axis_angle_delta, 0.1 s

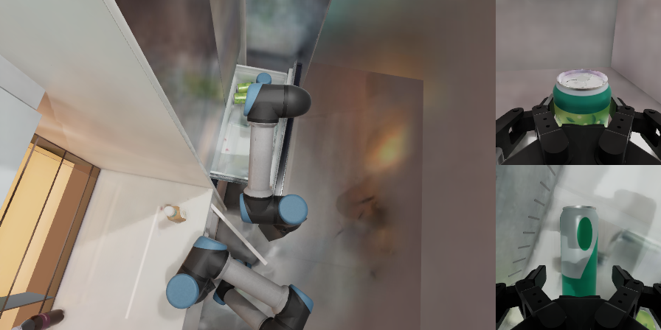R 578 -540 619, -4 4 -100, 40 92 2, 85. L 123 213 455, 80 58 -15, 59 -81 0, 63. Camera -15 -25 2083, 24 -17 -96, -58 -81 0

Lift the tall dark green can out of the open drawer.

right position: -0.1 0.2 -3.3; rotation: 0.37 0.49 0.79 0.1; gripper: 8.5
left position: 5.6 2.6 -1.5; rotation: -0.20 0.34 0.92 3.0; gripper: 2.3
